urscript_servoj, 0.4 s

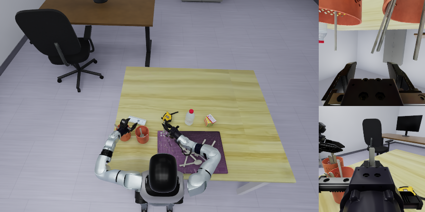R joints -71 -47 98 -1 -98 30 10, 368 26 196, 63 78 0, 78 -63 1, 9. L joints -24 70 -20 1 -70 19 -21, 376 227 180, 84 -47 -26, 47 88 -7, 55. Camera -184 20 1184, 57 4 -82, 9 -100 1
servoj([-1.2474, -0.8232, 1.7072, -0.0130, -1.7049, 0.5176, 0.1690]) # right
rq_move(228) # right
servoj([-0.4176, 1.2178, -0.3438, 0.0233, -1.2282, 0.3386, -0.3683]) # left
rq_move(78) # left

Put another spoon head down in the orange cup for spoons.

rq_move(255) # right
servoj([-0.8032, 1.0085, -0.4854, -0.1905, -1.2943, 0.6747, -0.1982]) # left
rq_move(76) # left
